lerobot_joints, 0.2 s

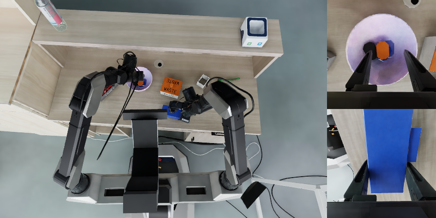R joints 26 123 -49 -12 7 -50, 302 -141 34, 9 34 -94, 96 -27 0, 55. L joints -27 136 -106 15 8 -18, 508 89 102, 46 -21 -86, -13 -98 18, 55. Camera 30 -49 1002, 30 0 -95, -2 -100 -1
{"right_j1.pos": 25.8, "right_j2.pos": 123.0, "right_j3.pos": -49.3, "right_j4.pos": -12.0, "right_j5.pos": 7.4, "right_j6.pos": -50.1, "right_grip.pos": 52, "left_j1.pos": -27.5, "left_j2.pos": 136.5, "left_j3.pos": -106.2, "left_j4.pos": 14.8, "left_j5.pos": 7.5, "left_j6.pos": -18.3, "left_grip.pos": 52}

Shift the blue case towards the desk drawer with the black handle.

{"right_j1.pos": 25.8, "right_j2.pos": 122.7, "right_j3.pos": -49.3, "right_j4.pos": -12.3, "right_j5.pos": 7.6, "right_j6.pos": -50.3, "right_grip.pos": 13, "left_j1.pos": -27.5, "left_j2.pos": 136.5, "left_j3.pos": -106.2, "left_j4.pos": 14.8, "left_j5.pos": 7.5, "left_j6.pos": -18.3, "left_grip.pos": 52}
